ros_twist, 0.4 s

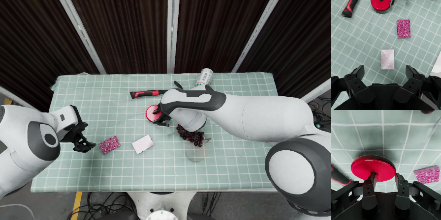R 534 32 49, -1 65 -76, -100 -4 -2, 39. L 395 279 181, 17 -30 -94, -86 -51 0, 85. Camera 192 -24 895, 41 1 -91, 3 -100 0

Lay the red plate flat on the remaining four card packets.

right_twist: {linear: {x: -0.119, y: 0.046, z: 0.011}, angular: {x: -0.01, y: -0.03, z: 0.00}}
right_gripper: {position: 0.020}
left_twist: {linear: {x: 0.000, y: 0.000, z: 0.000}, angular: {x: 0.00, y: 0.00, z: 0.00}}
left_gripper: {position: 0.085}
